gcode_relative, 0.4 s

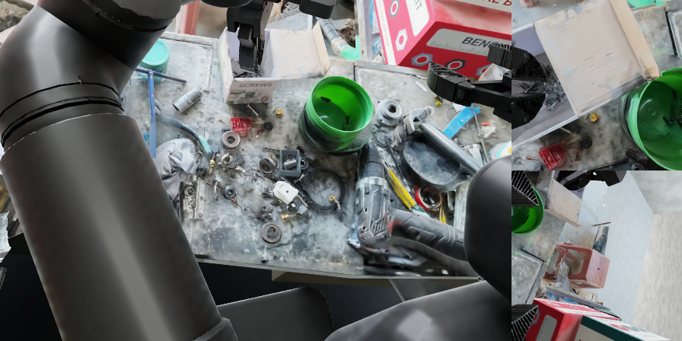R 371 -226 241, 81 11 -57, 15 -99 2, 105. L 523 11 56, -9 -17 -98, -87 50 -1, 14. Camera 79 236 702, 33 -25 -91, -23 -96 18

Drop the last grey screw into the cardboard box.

T2 G91 G1 X-1.2 Y6.4 Z53.0 A0.2 B0.0 C-0.1 S15.2
